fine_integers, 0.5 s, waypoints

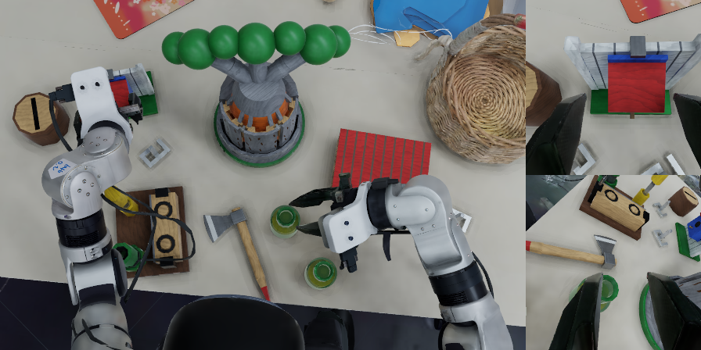R 236 -55 130, -7 85 -51, 84 33 44, 30. L 396 237 100, 70 24 -67, 30 -95 -2, 61. Camera 96 -14 917, 24 2 -97, 7 -100 0
23598,-5494,13048,-10825,-20932,-11335,3027,39611,23725,9985,-27156,-4014,-12022,6134

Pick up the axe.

19906,-433,9212,-3062,-27766,-6566,3030,39690,23256,10081,-27331,-3921,-12093,6214
